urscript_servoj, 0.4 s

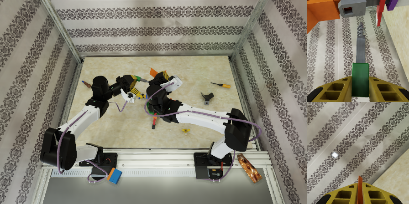R joints 62 89 67 18 76 52, 319 -44 345, 97 -23 -3, -17 -65 -74, 4. L joints -14 72 40 24 36 100, 342 104 277, 61 -79 -11, 2 15 -99, 18. Camera -173 -11 966, 49 2 -87, 0 -100 -2
servoj([1.0837, 1.5569, 1.1624, 0.3146, 1.3199, 0.9115]) # right
rq_move(243) # right
servoj([-0.2427, 1.2518, 0.7021, 0.4269, 0.6214, 1.7495]) # left
rq_move(205) # left

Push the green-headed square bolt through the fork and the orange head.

servoj([1.0836, 1.5570, 1.1588, 0.3171, 1.3198, 0.9115]) # right
rq_move(255) # right
servoj([-0.2311, 1.2969, 0.6510, 0.6239, 0.6663, 1.6058]) # left
rq_move(255) # left
